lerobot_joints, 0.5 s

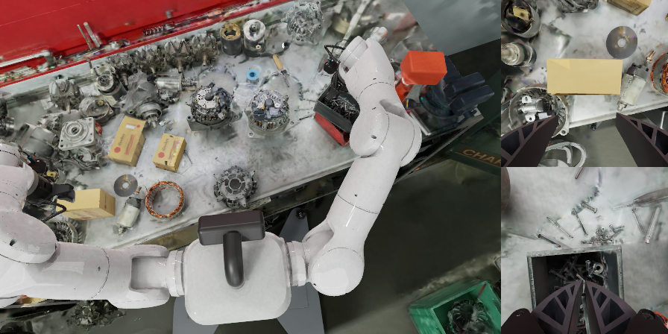R joints 37 -65 -86 -62 97 27 47, 556 -370 167, 22 3 -98, 67 -73 12, 3. L joints 92 68 -46 -107 -112 42 -41, 236 495 233, 0 0 -100, 3 -100 0, 70. Camera -48 -31 1150, 35 -2 -94, -9 -100 -1
{"right_j1.pos": 36.6, "right_j2.pos": -64.7, "right_j3.pos": -86.4, "right_j4.pos": -61.7, "right_j5.pos": 97.1, "right_j6.pos": 27.3, "right_j7.pos": 47.1, "right_grip.pos": 4, "left_j1.pos": 92.3, "left_j2.pos": 67.5, "left_j3.pos": -46.3, "left_j4.pos": -107.3, "left_j5.pos": -111.6, "left_j6.pos": 42.1, "left_j7.pos": -40.5, "left_grip.pos": 88}

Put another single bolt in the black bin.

{"right_j1.pos": 35.2, "right_j2.pos": -63.0, "right_j3.pos": -88.0, "right_j4.pos": -64.9, "right_j5.pos": 98.6, "right_j6.pos": 24.0, "right_j7.pos": 42.9, "right_grip.pos": 30, "left_j1.pos": 92.3, "left_j2.pos": 67.5, "left_j3.pos": -46.3, "left_j4.pos": -107.3, "left_j5.pos": -111.6, "left_j6.pos": 42.1, "left_j7.pos": -40.5, "left_grip.pos": 88}
